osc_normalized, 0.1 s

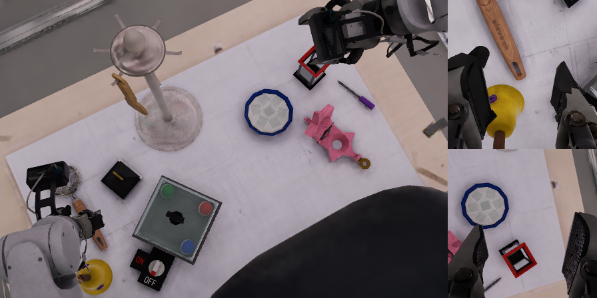R 454 -255 306, 31 64 -70, 95 -20 24, 60. L 390 231 119, 26 -13 -96, -24 -97 7, 43. Camera 195 35 1134, 19 -10 -98, -45 -89 0

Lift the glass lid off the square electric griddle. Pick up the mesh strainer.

[-0.016, 0.107, 0.007, -0.025, -0.017, 0.093, 0.00, 0.056, 0.034, -0.031, 0.022, 0.035, 0.097, 0.28]
